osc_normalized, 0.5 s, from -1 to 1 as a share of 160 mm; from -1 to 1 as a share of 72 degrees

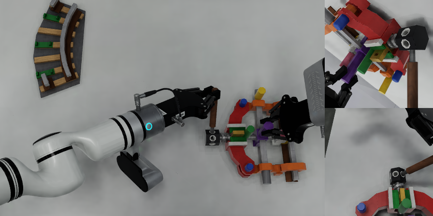R 331 -193 102, 0 52 -85, 100 1 1, 18. L 395 -85 116, 49 -79 -36, 63 61 -49, 12. Camera 110 14 790, 35 0 -93, 0 -100 0

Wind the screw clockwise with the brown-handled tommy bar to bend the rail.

[0.005, 0.000, 0.000, 0.000, 0.000, 0.000, 1.00, -0.048, -0.001, -0.058, 0.000, 0.000, 0.000, 1.00]
